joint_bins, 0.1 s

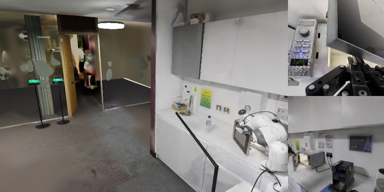R joints 3 -27 50 -134 -20 144 66, 424 -376 256, 4 -67 -74, 100 5 1, 0. Camera -409 1308 1060, 84 -47 -27, -49 -87 0

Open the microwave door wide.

129 127 132 130 129 124 132 1
